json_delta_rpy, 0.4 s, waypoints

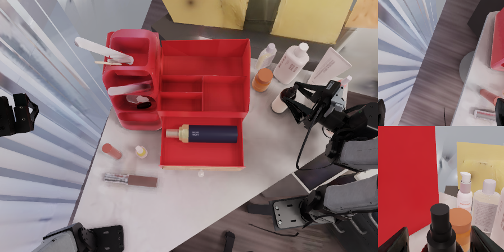R 305 -294 124, 73 68 -4, 68 -73 -2, 54. L 280 350 296, 46 -1 -89, -3 -100 0, 98. Camera 57 23 798, 28 -4 -96, -14 -99 0

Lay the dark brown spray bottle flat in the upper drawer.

{"right": {"position": {"x": 2.2, "y": -0.8, "z": 1.4}, "rotation": {"roll": -0.1, "pitch": -0.6, "yaw": -0.1}, "grip": 0.00}, "left": {"position": {"x": 0.1, "y": 0.0, "z": 0.3}, "rotation": {"roll": 0.0, "pitch": -0.1, "yaw": 0.0}}}
